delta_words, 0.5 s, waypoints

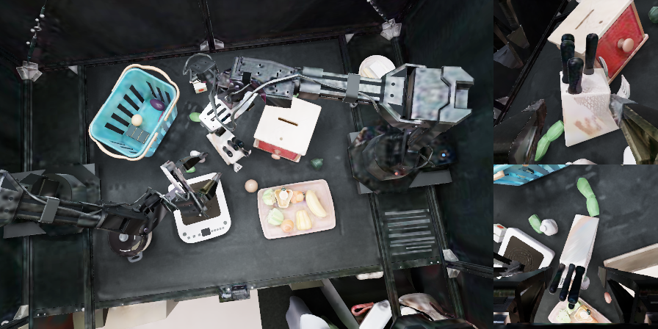R -49 700 226, -18 98 -9, 68 19 71, 55. L -92 735 123, 71 24 66, 48 53 -70, 55. Camera 898, 0 98 17, 100 0 0

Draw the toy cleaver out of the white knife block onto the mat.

R left 16 down 55 away 10 tipnear 6 cw 7 tipright 22 L right 7 up 5 tipaway 1 ccw 2
